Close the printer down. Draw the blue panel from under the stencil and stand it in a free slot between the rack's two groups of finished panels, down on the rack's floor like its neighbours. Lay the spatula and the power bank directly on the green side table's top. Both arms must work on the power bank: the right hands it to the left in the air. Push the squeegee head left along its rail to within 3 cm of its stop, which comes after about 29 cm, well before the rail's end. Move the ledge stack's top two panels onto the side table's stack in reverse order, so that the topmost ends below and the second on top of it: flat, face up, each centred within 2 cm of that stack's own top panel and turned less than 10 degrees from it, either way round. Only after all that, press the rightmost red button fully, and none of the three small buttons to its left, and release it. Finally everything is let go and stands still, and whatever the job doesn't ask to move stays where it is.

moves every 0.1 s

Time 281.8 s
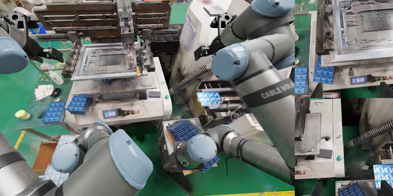C557 R573595371496589546600500509088 L394593361496587549600502505087

L500500500500500500460
L500500500500500500460
L500500500500500500460
hold
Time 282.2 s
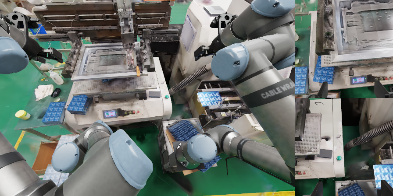C557 R573595371496589546600500509088 L394593361496587549600502505066

L500500500500500500460
L500500500500500500460
L500500500500500500460
L500500500500500500460
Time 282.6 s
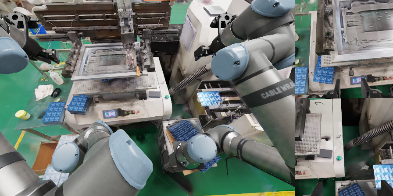C557 R573595371496589546600500509088 L394593361496587549600502505029

L500500500500500500464
L500500500500500500478
L500500500500500500491
L500500500500500500493
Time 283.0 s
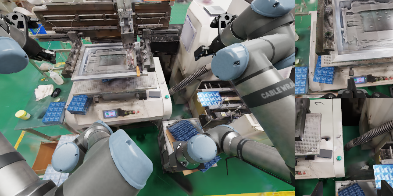C557 R573595371496589546600500509088 L394593361496587549600502505000

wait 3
L494508504499499498500
L478530515497497493500
L456565529494494486500
L436606539492491477500
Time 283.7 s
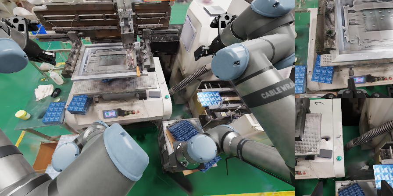C557 R573595371496589546600500509088 L389600364500588547600497507000

L444594533493492480500
L438622530491490474500
L456594519494492481500
L454620515492489475500
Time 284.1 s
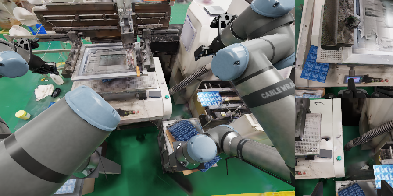C557 R573595371496589546600500509088 L375626372513590542597479515000

L458638507492487472500
L468614504493489476500
L475621497493488475500
L485610492494489476500
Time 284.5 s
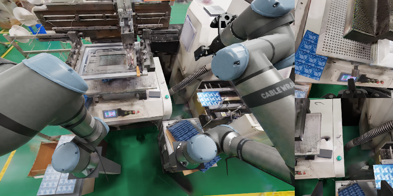C557 R573595371496589546600500509088 L366655373528588538588461526000

L491593491495490480500
L496566493497493486500
L499540495498495491500
L500521497499497495500
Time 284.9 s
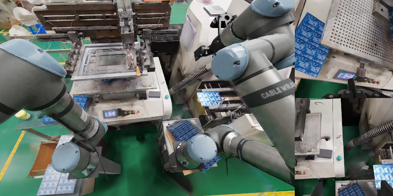C557 R573595371496589546600500509088 L365673372537585537580450533000

L500510498
L500505499
L500503500
hold
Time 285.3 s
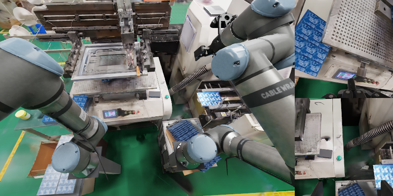C557 R573595371496589546600500509088 L365675371538584538579449534000

hold
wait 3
L497504502501499499500
L490518507502495496500
L480539514505489490500
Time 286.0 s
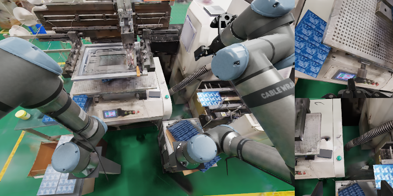C557 R573595371496589546600500509088 L364676372539584539578448535000

L471562520507482484500
L466582522509476478500
L465596521510472474500
L470600517511470472500
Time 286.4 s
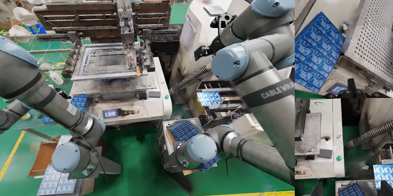C557 R573595371496589546600500509088 L356694377544574552561434543000

L476596511511470473500
L484583506510474476500
L491563502508479481500
L496541501506486487500
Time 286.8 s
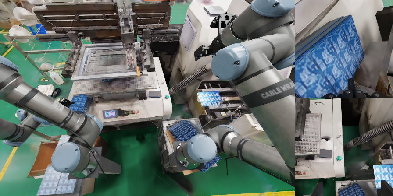C557 R573595371496589546600500509088 L351715379544560567536420548000

L498524500503492493500
L499512500502496496500
L500506500
L500503500
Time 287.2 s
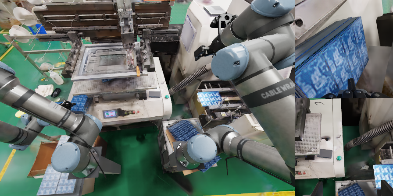C557 R573595371496589546600500509088 L351719379543556571529417548000

hold
hold
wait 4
L498501502500502501500
L496503507499506502500
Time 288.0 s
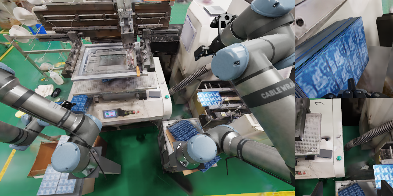C557 R573595371496589546600500509088 L351719379544556571529417548000

L493507514498513503500
L492509524497521505500
L491509532497528506500
L492505538498533506500
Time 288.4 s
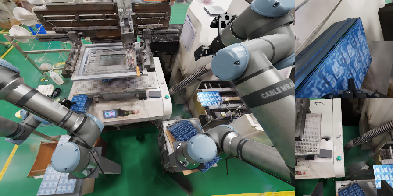C557 R573595371496589546600500509088 L349721384551559562539419544000

L495500541498536506500
L499494541499535505500
L502491536499532504500
L504490528500525503500
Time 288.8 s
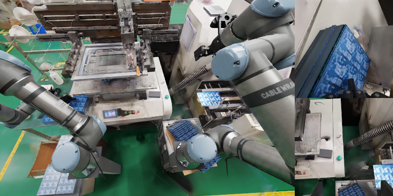C557 R573595371496589546600500509088 L347721394564562545554422532000

L504492519500517502500
L503495511500510501500
L502498506500505500500
L502499502
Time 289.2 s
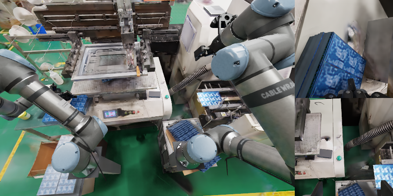C557 R573595371496589546600500509088 L348719397568563538558422525000

hold
hold
hold
hold
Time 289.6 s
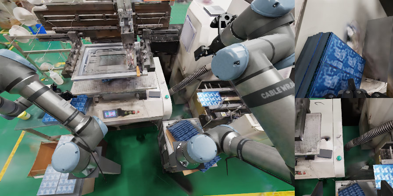C557 R573595371496589546600500509088 L348719398568563537558422525000

hold
L498502503500502501500
L495504509499507502500
L491507519499516504500
L489509530498525506500
L489510539498532507500
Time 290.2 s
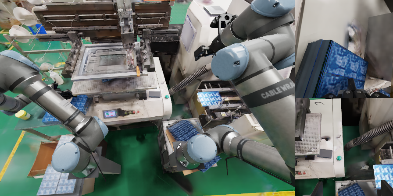C557 R573595371496589546600500509088 L347721401570565529562424519000

L491508543498537508500
L494505544499539507500
L498502539499536506500
L500500531499529504500
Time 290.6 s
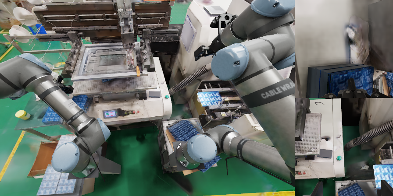C557 R573595371496589546600500509088 L345722411572570506570428499000

L501499520499519502500
L501499512500511501500
L500499506500506501500
L500499503
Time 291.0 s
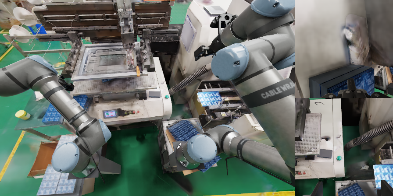C557 R573595371496589546600500509088 L345722415571571497570429491000

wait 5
L500501500
L500502500
L500503500
L500504500
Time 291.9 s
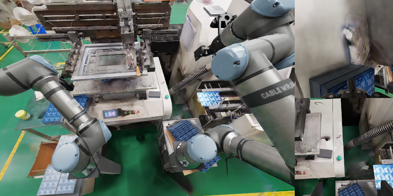C557 R573595371496589546600500509088 L345722415570571496570430490000

L500505500
L500505500
L500505500
L500505500
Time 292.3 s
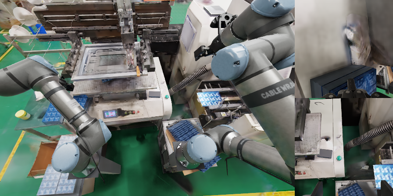C557 R573595371496589546600500509088 L345723415570571496570430490000

L500504500
L500504500
L500503500
L500503500
L500502500
L500502500
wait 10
L500498501
L500495503
L501494507
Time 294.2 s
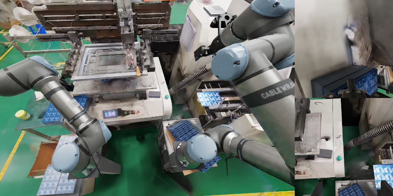C557 R573595371496589546600500509088 L345724416570571496570430490000

L501495510
L502496512
L502498512
L502499512
